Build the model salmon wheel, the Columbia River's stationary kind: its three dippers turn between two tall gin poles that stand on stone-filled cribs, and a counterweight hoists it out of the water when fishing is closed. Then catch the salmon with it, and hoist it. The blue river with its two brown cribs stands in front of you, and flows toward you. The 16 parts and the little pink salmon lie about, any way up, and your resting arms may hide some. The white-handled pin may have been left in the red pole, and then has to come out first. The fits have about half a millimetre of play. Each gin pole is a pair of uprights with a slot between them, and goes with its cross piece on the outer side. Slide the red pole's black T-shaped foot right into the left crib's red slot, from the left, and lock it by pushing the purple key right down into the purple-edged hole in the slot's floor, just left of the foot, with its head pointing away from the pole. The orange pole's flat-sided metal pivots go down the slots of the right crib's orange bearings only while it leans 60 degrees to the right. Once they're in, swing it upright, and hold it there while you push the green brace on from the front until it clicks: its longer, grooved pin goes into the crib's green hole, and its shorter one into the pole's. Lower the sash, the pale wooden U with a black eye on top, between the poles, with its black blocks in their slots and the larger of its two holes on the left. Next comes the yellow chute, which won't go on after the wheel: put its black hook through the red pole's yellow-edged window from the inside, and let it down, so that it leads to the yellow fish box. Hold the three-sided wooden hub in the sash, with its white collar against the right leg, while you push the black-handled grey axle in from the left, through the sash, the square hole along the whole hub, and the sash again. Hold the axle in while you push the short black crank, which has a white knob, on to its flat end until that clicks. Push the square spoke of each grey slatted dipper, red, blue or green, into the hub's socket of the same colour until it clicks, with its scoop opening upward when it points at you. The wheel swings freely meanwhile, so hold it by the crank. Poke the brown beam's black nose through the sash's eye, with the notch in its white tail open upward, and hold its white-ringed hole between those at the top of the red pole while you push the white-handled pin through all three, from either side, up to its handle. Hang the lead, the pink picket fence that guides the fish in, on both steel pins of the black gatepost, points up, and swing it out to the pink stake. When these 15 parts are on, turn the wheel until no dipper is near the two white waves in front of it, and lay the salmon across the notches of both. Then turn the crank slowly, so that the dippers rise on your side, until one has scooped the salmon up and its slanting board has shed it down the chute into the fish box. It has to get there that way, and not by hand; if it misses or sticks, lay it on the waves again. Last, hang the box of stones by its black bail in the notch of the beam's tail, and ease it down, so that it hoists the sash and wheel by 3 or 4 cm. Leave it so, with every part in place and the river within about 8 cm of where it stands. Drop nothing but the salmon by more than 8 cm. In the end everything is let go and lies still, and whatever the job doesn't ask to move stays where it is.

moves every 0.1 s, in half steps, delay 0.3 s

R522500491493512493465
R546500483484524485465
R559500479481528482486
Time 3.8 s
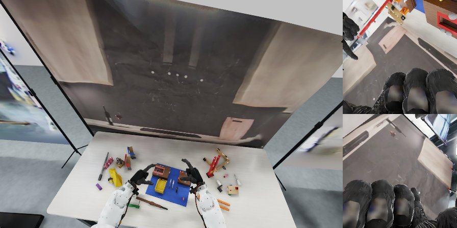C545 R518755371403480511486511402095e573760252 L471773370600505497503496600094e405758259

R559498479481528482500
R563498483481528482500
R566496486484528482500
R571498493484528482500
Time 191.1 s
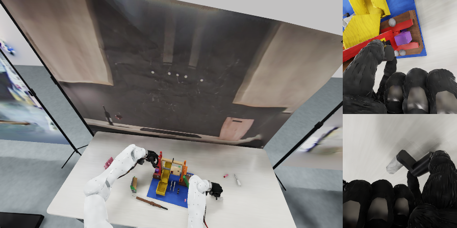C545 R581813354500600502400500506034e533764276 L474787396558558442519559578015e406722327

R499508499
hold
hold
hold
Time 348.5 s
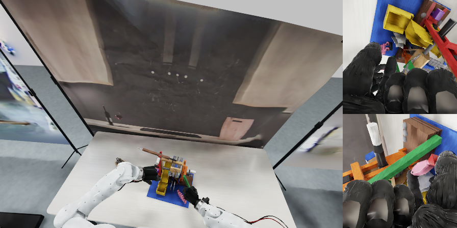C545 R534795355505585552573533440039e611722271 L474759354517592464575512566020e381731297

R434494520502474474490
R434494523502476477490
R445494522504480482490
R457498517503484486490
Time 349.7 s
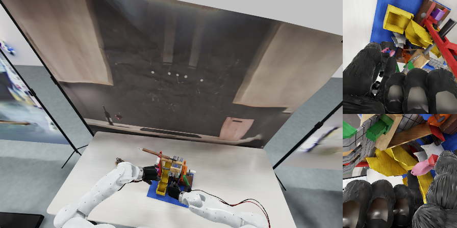C545 R508795362515579559596502472039e601731289 L474759354517592464575512566020e381731297

R486502503501494496490
R492502503
hold
hold
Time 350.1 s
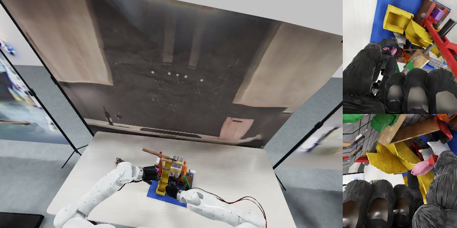C545 R505795363516578560597498476039e599732291 L474759354517592464575512566020e381731297

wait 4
R502508510499500499490
R503516520
R503512517
R503510514497500500490
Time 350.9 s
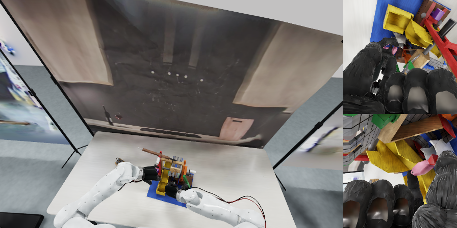C545 R505795364516578560597498477039e598732292 L474759354517592464575512566020e381731297

R502510516
R505510518
R503504511
R502504510
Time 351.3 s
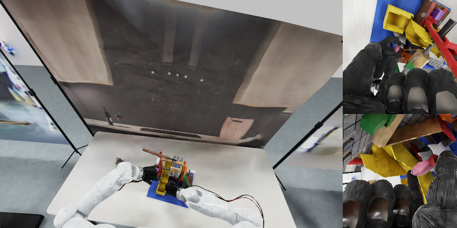C545 R505798367516579559597497478039e597733294 L474759354517592464575512566020e381731297

R500506511
R502508510500498500490
R502508507
R502508507
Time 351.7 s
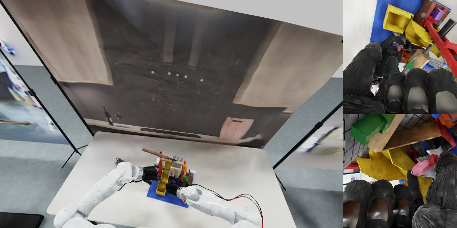C545 R506800369516579558597496478039e596733294 L474759354517592464575512566020e381731297

R500506506
hold
hold
hold
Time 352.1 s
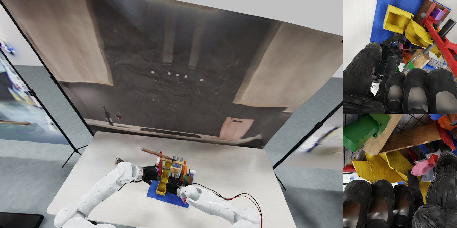C545 R506801370516580558598496479039e595733295 L474759354517592464575512566020e381731297

hold
R500498500500500500517
R500498500500500500517
R500500500500502500514
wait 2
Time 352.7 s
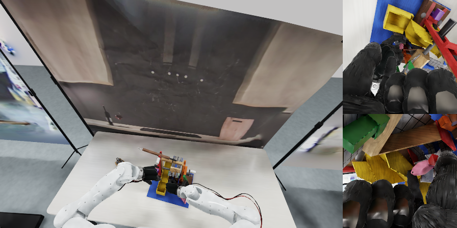C545 R506802371516579559598496479042e595734295 L474759354517592464575512566020e381731297

hold
hold
R494478483
R491458469
